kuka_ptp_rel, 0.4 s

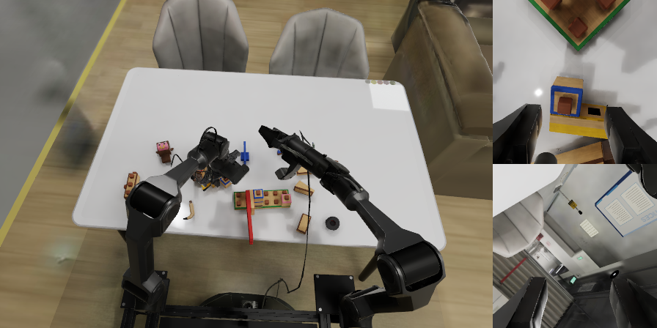R joints 23 89 -62 -54 -33 -84, 396 -19 297, 67 73 -11, -47 53 71, 47. L joints -25 118 -88 2 64 100, 366 122 67, 7 -4 -100, -75 65 -8, 47. Camera -101 13 960, 51 4 -86, 7 -100 0

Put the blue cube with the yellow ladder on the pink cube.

R: PTP_REL {A1 1.70, A2 1.99, A3 -1.98, A4 3.60, A5 4.77, A6 6.01}
R: GRIP(48.0)
L: PTP_REL {A1 4.74, A2 -6.98, A3 3.91, A4 -0.01, A5 1.18, A6 -2.05}
L: GRIP(47.7)
